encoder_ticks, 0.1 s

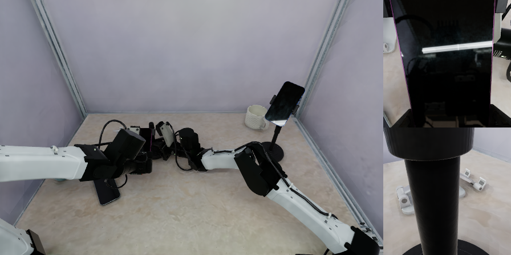R joints 46 168 129 32 -19 -1, 472 167 44, 41 90 -12, 91 -42 -4, 16. L joints -45 85 47 -11 -26 -32, 317 185 116, 72 -11 -68, -9 -99 6, 71. Camera -161 5 661, 77 0 -64, -1 -100 0
2575,3959,3510,2413,1828,2041,16,1533,3016,2579,1926,1748,1683,71

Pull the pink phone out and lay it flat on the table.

2561,3954,3506,2405,1867,2034,55,1536,3134,2761,1626,1864,1547,31
